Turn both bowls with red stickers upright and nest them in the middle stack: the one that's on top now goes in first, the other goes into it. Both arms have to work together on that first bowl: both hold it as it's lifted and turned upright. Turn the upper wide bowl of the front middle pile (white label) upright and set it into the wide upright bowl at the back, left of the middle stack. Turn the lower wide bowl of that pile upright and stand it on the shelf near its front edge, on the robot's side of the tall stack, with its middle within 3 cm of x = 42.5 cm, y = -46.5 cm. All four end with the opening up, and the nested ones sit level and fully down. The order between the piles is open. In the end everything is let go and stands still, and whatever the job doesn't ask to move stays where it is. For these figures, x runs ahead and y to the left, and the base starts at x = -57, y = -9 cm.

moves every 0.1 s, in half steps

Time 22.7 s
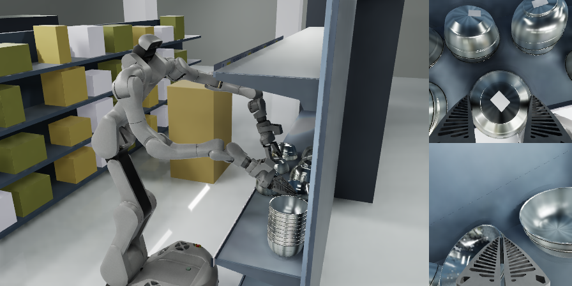C520 R591703642584551479455542421003e437650676 L587713759533592479447499415119e501598820 E500533

R498504494 L503504501
R499502496502500499523 L501504502501500502481
R498502501502500499523 L499502503501500502481
R498502501502500499517 L497502503501500502482
L497502503500500500483
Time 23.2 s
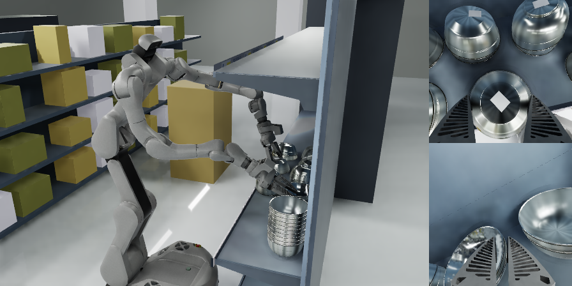C520 R591703641584550479455542421024e436650675 L588713758533592479448499415119e502598820 E500533

R498504501 L497502503500500500483
hold
hold
R495494498 L499492503
R492486494 L500480506499500503490
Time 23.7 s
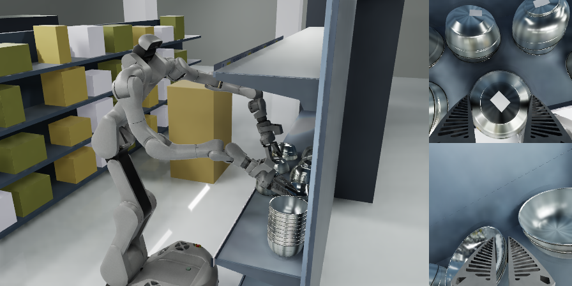C520 R591701641584550480455543422024e436651675 L587713759532592479447499415119e501597820 E500533

R482472492 L502458506494498502490
R475464490 L506438504492498501490
R471458491 L502432499492498503490
R468456494 L500430487491498503490
R461452497508496499514 L497424469482494504490
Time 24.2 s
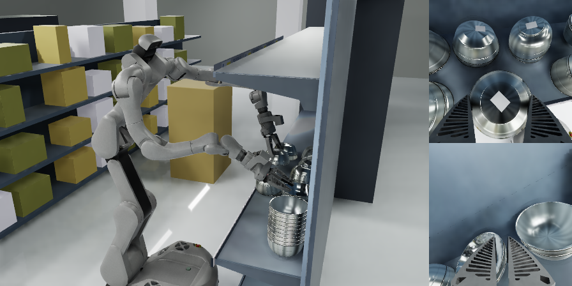C520 R585691639584550481456545422027e431653674 L587698758530591472450490414119e500592823 E500533

R455450499516492496514 L493418456477492506490
R449446501523488494508 L487414441467490510490
R448442508529484492500 L485410429460488512490
R447440513535482490500 L484418421454486514490
R448442516536480489500 L482424413452486515490
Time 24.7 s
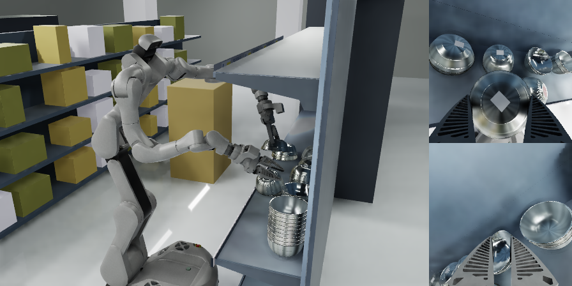C520 R573675640589545504469567433037e427655669 L582677739524580445460457419119e497589827 E500533

R454448521535482490500 L476440409453486517490
R462454524531482491500 L474452405453484517490
R470458536533482490500 L466472387448484516490
R474458541533482490500 L458486371445484518490
R478458546534482488500e483502464 L447504358442484521490e476600492
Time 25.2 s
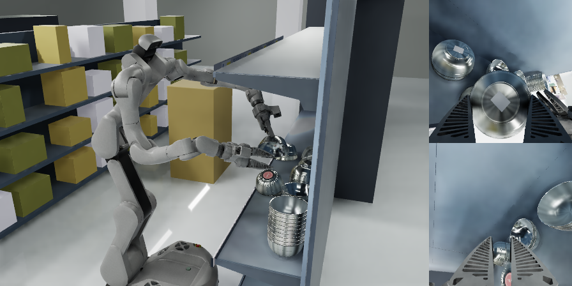C520 R564662648590531530486587453037e427654664 L575667710524552418478420443119e492597828 E500533

R480460545534482488500e474504456 L445508348440482522490e473628478
R479478531530486494500 L436526351443484525490
R482480532528486494500 L442520362446486521490
R489482529521490494500e479502471 L462510399460490514490
R494486519513492495500e473502467 L477508430474492509490
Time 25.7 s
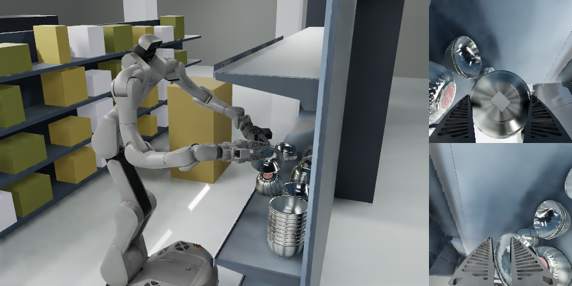C520 R560654657588514546498597475037e423655658 L563670679529519406497402480119e487622820 E500533

R494504502 L494500466487496505490
R498506501 L498500488
R501502504 L504496501e495508498
L502494499
hold
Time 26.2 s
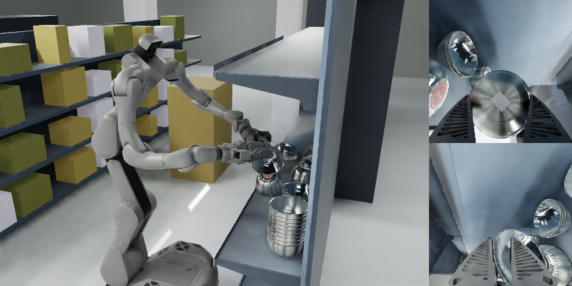C520 R560655657587514547498597476037e422655655 L562670676530515406499401484119e486627817 E500533

hold
hold
hold
hold
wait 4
R501498510502502499500
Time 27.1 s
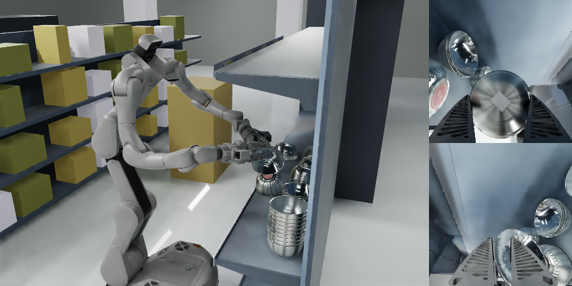C520 R560654657587513547498597476037e422655656 L563670676530515406499401484119e486627817 E500533

R504498518
R506500530501504502500
R508500535e479506518
R508498533e480506509
R504502518
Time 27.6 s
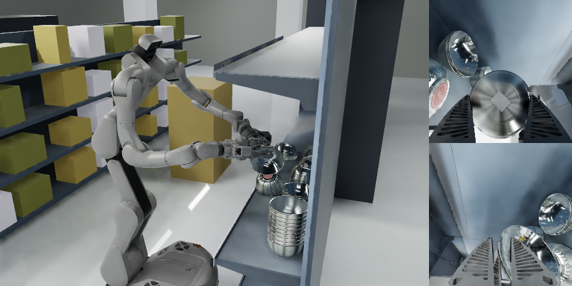C520 R562653664588513545497597477037e420656659 L563670676530515406499401484119e486627817 E500533

R504502518
R505502519
R503502514
R501504510
R500506506500502500463
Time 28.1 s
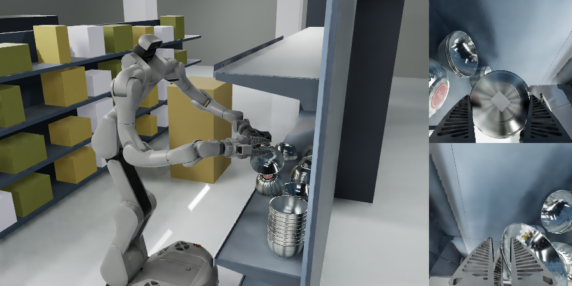C520 R564653667588513545497597477027e420656661 L562670676530515406499401484119e486627817 E500533

R499504503500500500463
R498502501500500500483
hold
hold
hold
L499498504500500500514
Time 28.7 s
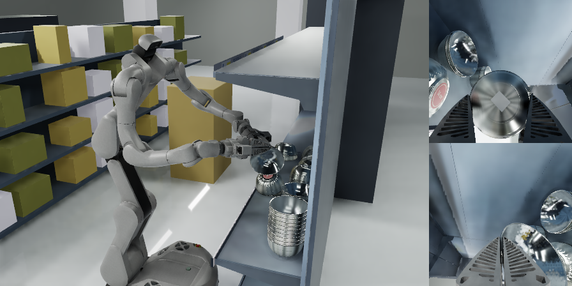C520 R564653667588513545497597477003e419656662 L562670676529515406499401484119e486626818 E500533

L500496511
R497500499 L497490539
R497500497496500499497 L493482564
R486508484478496499497 L487488571
R475514473461494499497 L482496568
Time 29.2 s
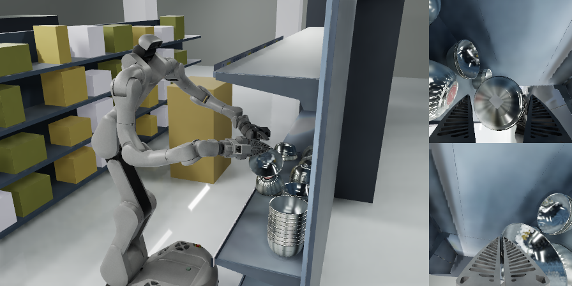C520 R562655666588518544497594467003e417656659 L562668689530515406498401484119e483621824 E500533

R464522458444492497497 L475506549506500494500
R456526450433490496497 L474514533514500485500
R448542438425490497497 L469522522526500472500
R443552431420490497497e421476411 L471524519535500462500
R439564431421488499497e409470414 L467528516544500452500e468474530
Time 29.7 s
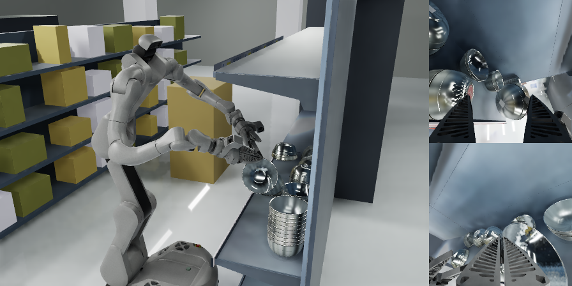C520 R551665651586540532504557418003e405653642 L557672697536527411475411463119e477613832 E500533

R441568424423488498497 L468530511551500446500e468482524
R448564425436490500497 L464532507549500446500
R453560430445492501497 L467528503548500444500
R460560425451492500497 L473530501544498450500
R462560422455492499497 L478526499539498454500
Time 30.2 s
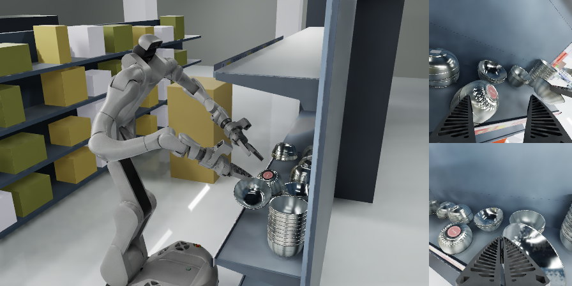C520 R541679633585551515511511401003e388645629 L552681699552542426444452433119e473612835 E500533

R463564414457494498497 L487530494540500452500
R462568412458494500497 L494534489543500448500
R464566411460494502497 L499540485546500450500e490580455
R468560412462494501497 L505540483544500450500
R473552420468494499497 L505544485539498456500
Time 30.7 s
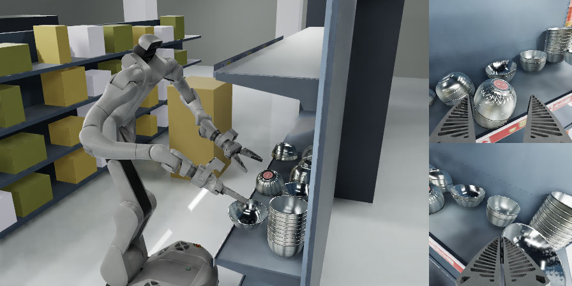C520 R533693610585553500516475405003e377637624 L550692699572540443434511425119e471628826 E500533

R477546430472496499497e488496502 L507540485535498460500
R484532449481498500497e493500505 L507526489523498470500
R489522468489498500497 L506518492517498481500
R495510485 L504508494507500491500
R498504494 L503502497
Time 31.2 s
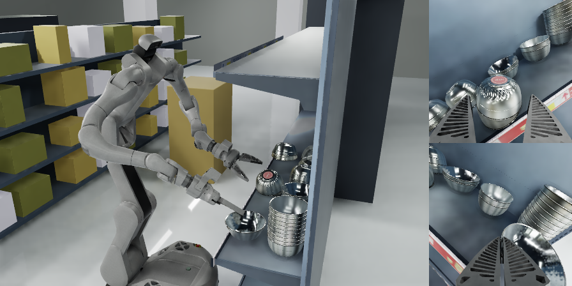C520 R530700598585552494517460410003e375636624 L552699697581533451441540430119e471638817 E500533

hold
hold
L497498497
L497498497
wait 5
R500502500 L504502499
R498504501 L508506499
R497508499499500498497 L517516500497500503500
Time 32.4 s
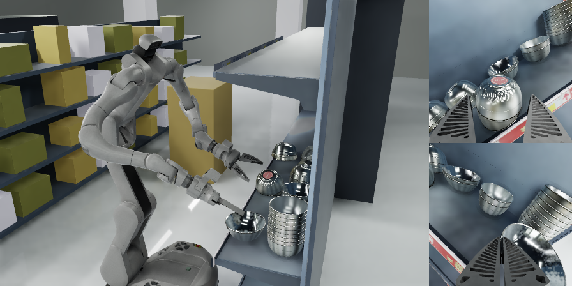C520 R530701598585552494518460410003e375636624 L552699697581533451441540430119e472638816 E500533

R496512499499500496497 L522520496495500504500
R496516499 L528522496493498505500
R495516498499502496497 L530524496494498506500
R497516497 L531522497495498504500
R497514497 L530520496497498503500
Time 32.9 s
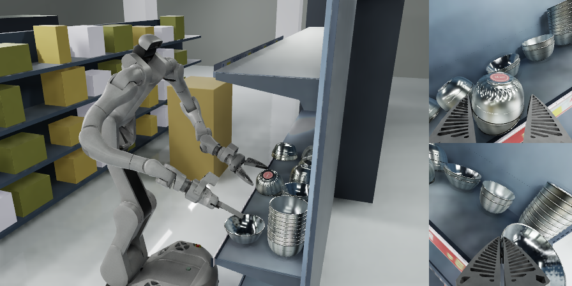C520 R529705598587550494517459411003e375638626 L558705695579533449439535428119e473639814 E500533

R497514497 L528518494
R501514497 L527514492
R501514497 L525514493
R503510497 L524514491
R501508497 L518512491
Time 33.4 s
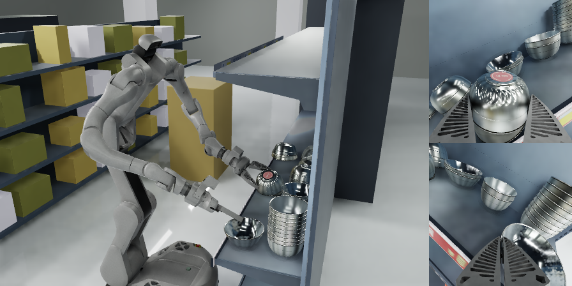C520 R528709598587550494517459411003e376639627 L564708693579533449440534428119e475641810 E500533

R501506497 L513508493
L506506498
hold
R499502498500500500527 L500504500500500500477
R499502498500500500527 L500504500500500500477
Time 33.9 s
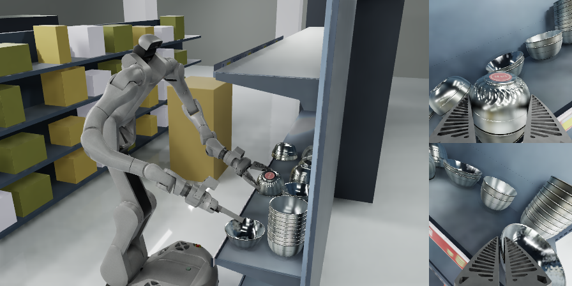C520 R529709598587549493517458411017e376639628 L566708692580533449440534428118e476641809 E500533

R499500498500500500520 L499504503500500500479
L499504503500500500479
L498502501500500500479
L498502501
hold
R494490502
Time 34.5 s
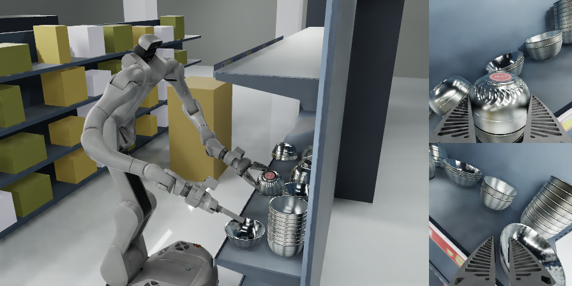C520 R529709598587549493517458411029e376639628 L566708692580533449440534428118e476641809 E500533

R488480502
R477470508
R471464513
R473468527
R479476535503500503500
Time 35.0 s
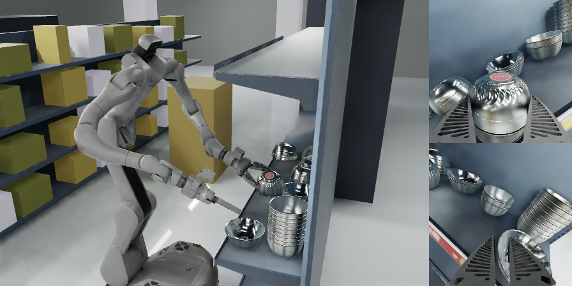C520 R525699601587549494517458411029e371635627 L566708692580533449440534428118e476641809 E500533

R499484556523508505500
R514490574543514506500
R536490593567522508477
R549490606582526509477
R561492610586528508492e590584580
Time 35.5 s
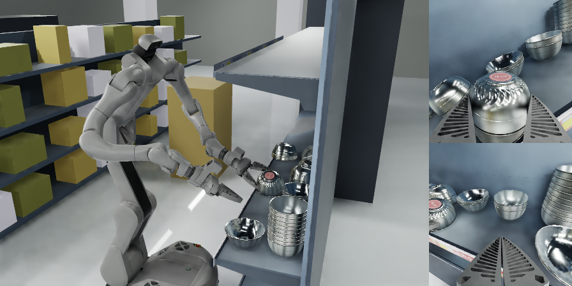C520 R530699623583555507502509400000e378644635 L566708692580533449440534428118e476641809 E500533

R563500611588530509506e601580598
R566510608586530508506
R567520603581526507505
R572536606584526508505
R580548610588528509505
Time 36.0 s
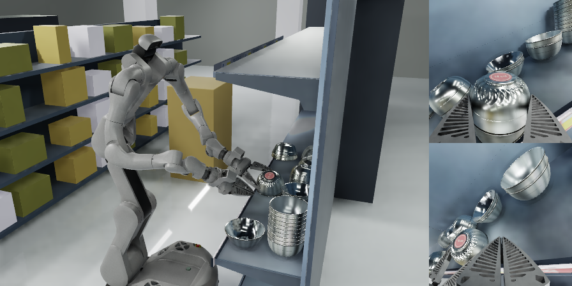C520 R546705650583549527477573436001e401657657 L566708692580533449440534428118e476641809 E500533

R579550608584528508505
R576550598577526506505
R557538571557518505505
R542524551541512502505
R525506521520508501505e532492518
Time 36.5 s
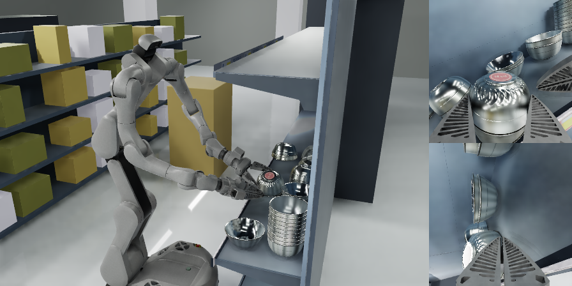C520 R560715669586538535466593484002e418657671 L565708692580533449440534428118e476641809 E500533

R511498507506502500500e515496514
R503496503
R501496504
hold
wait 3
R502502506
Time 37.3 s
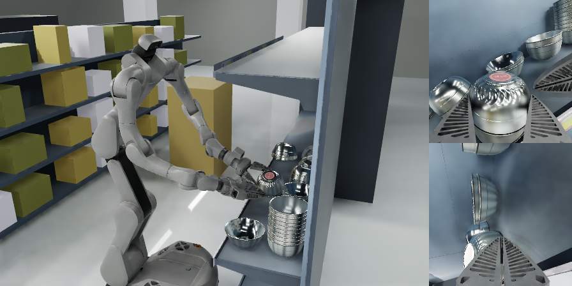C520 R560715669586537535466593486002e420656673 L565708692580533449440534428118e476641809 E500533

R506506511
R509508520
R513510525
R512510521502502499500
R508508516
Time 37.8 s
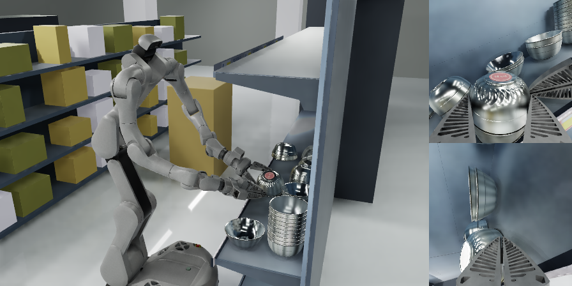C520 R563717673586537535466593486002e421656675 L565708692580533449440534428118e476641809 E500533

R506502511 L501500502497498503490
R506496506 L503500503493496505490
R509488507 L504498505484490510490
R511480507 L506496506479486512490
R515468507503500497500 L507492508472482516490
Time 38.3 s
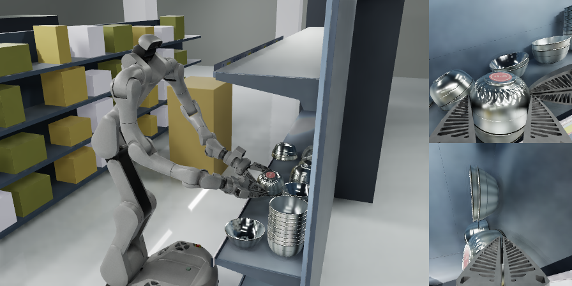C520 R564715674586537534466593486002e422655676 L566709693581533451443521420118e473643808 E500533

R519458510504500494500 L509488507466478518490
R522456513502498493500 L508488510461474521490
R523456517502498493500 L508490510458472524490
R525456521504500494500 L509492514454470525490
R528458524504500494500 L510490516452468526490
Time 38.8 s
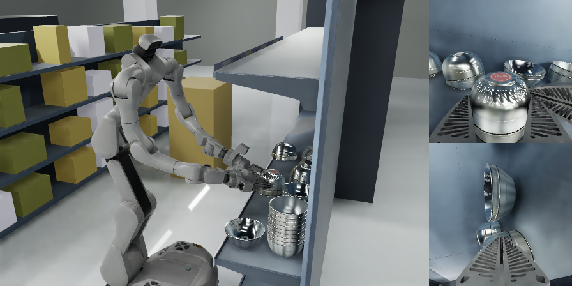C520 R570706677588532535470595489002e424655678 L568708697584535459464480409118e465648805 E500533

R533456533502498495500 L512486521450466526490e446526479
R535454538502500493500e508496506 L514480527450466526490e445522482
R536452542504500492500e503498509 L509474526448468527490
R531462538 L510470528450468526490
R529464540502500495500 L509474531453470523490
